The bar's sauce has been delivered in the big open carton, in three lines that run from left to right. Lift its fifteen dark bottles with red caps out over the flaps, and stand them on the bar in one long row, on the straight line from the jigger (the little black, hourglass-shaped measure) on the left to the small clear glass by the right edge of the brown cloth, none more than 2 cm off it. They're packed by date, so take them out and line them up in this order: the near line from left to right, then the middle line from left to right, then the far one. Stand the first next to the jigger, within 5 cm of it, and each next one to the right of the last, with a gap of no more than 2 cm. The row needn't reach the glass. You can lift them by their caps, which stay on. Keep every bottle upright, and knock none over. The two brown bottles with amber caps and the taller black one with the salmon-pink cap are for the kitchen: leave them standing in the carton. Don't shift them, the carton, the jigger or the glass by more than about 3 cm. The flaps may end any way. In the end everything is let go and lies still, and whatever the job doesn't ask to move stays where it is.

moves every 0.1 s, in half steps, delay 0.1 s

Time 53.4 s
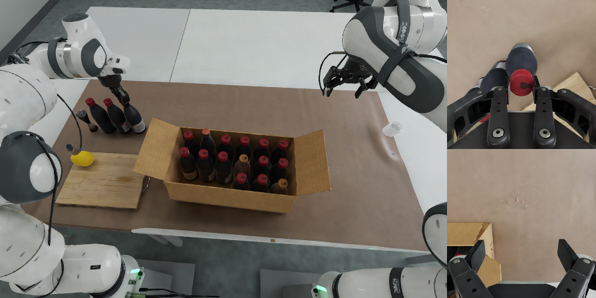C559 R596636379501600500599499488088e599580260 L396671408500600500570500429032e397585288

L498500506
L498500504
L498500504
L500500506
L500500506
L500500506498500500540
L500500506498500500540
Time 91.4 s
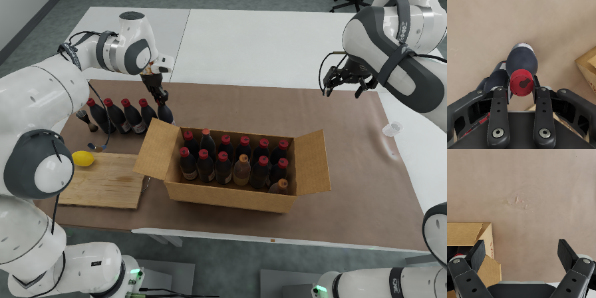C559 R596636379501600500599499488088e599580260 L433672408498600499570500428032e401588294

L501494488
L503494492
L506494496
L504494500
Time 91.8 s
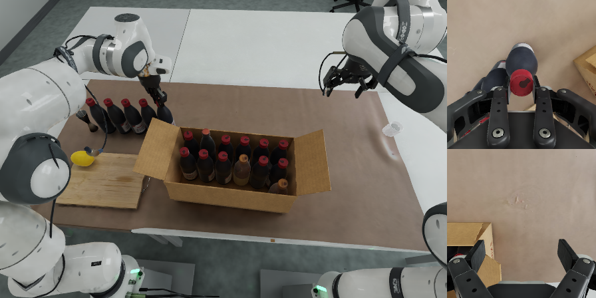C559 R596636379501600500599499488088e599580260 L432671407500600500570500429032e401587292

L504498504
L504500504
L504500504
L504500504
L504500504500500500540
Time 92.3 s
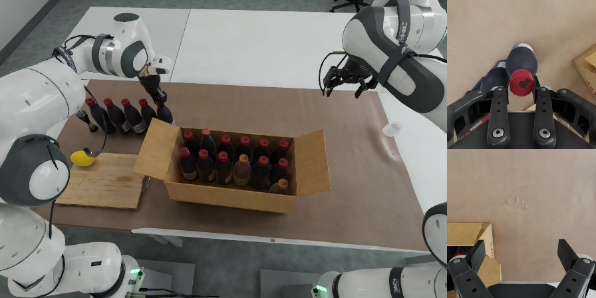C559 R596636379501600500599499488088e599580260 L432671407500600500570500429032e401587291

L502500504500500500540
L502490504500500500540
L502482504498500500540
L506460496498500500537
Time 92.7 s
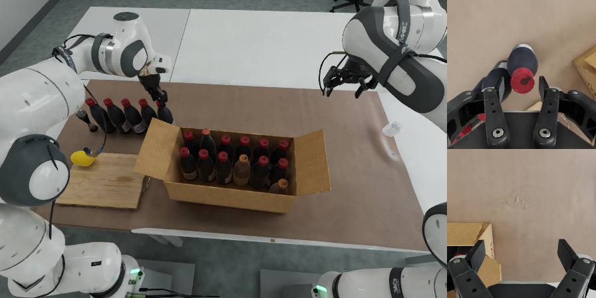C559 R596636379501600500599499488088e599580260 L433669408500600502570501429063e401587291

L507440485496500500525
L520426452496502500513
L534422423496504502500
L539438405496506502500
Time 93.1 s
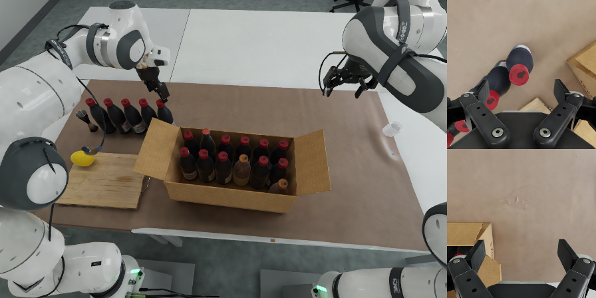C559 R596636379501600500599499488088e599580260 L436659404502600502570500428087e402585287

L538458397496506504500
L532480393496506504500
L516500419494504504500
L514508419494504504500
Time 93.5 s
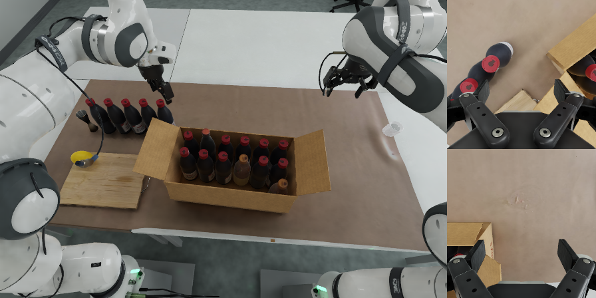C559 R596636379501600500599499488088e599580260 L444650392501600502567501425087e404582277

L516510417494504502500
L523508406496506502500
L514508423496504504500
L516508417496506504500
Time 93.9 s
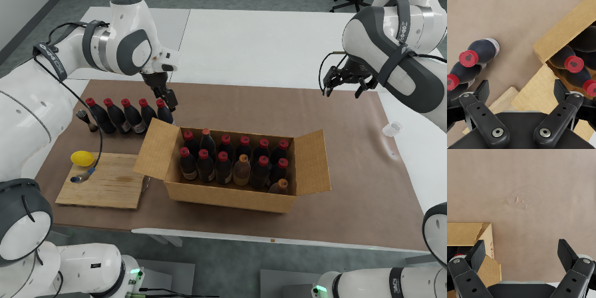C559 R596636379501600500599499488088e599580260 L449649382502600501564500423087e405580269

L517512412496506504500
L525514404496506504500
L514516423498504504500
L514520421498504504500
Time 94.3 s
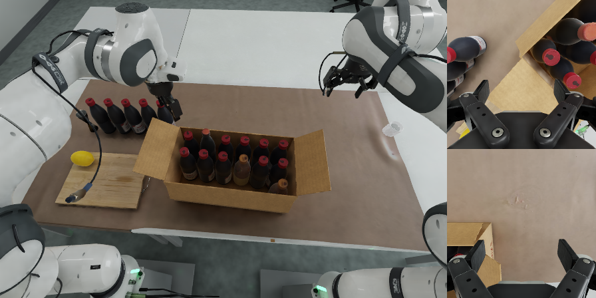C559 R596636379501600500599499488088e599580260 L454649371502600501561500421087e406580260

L516524417498504504500
L523530410498504502500
L515526429
L513536431500502504500
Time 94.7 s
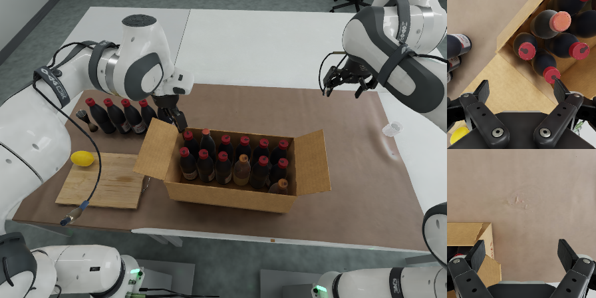C559 R596636379501600500599499488088e599580260 L459650360501600499558499419087e407580252

L515546431500502502500
L519554428500502502500
L512564441
L503566458
